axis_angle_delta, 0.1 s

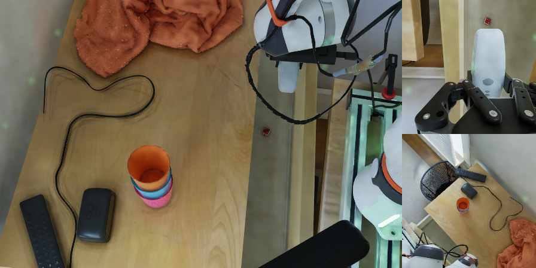R 230 -313 -22, -1 -1 -100, 100 9 -1, 52. Camera 298 394 967, 9 -43 -90, -98 -21 0

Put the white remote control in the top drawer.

position: 0.2 -0.6 -4.2; rotation: 0.35 -0.42 -0.83 1.2; gripper: 2.7
